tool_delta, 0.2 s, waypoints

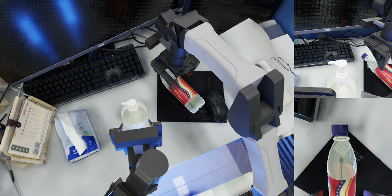R 117 676 345, -4 100 5, 76 0 65, 74. L -30 615 172, -15 28 95, 99 -1 16, 74. Camera 754, 0 92 39, 100 0 0

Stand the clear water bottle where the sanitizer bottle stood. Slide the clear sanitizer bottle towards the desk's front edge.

R488497520500496500500 L492500525501514502500
